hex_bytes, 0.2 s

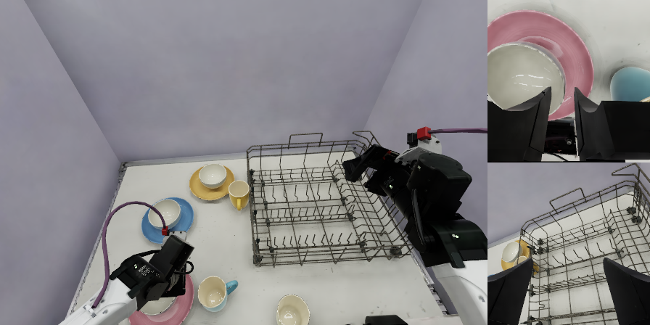R 289 443 390, -2 23 97, 92 38 -7, 88. L -220 720 200, -10 91 40, 99 8 7, 27. Camera 812, -2 73 69, 100 3 0

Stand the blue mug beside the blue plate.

8008008008008008000008518C26EF7B281D7E0AEB
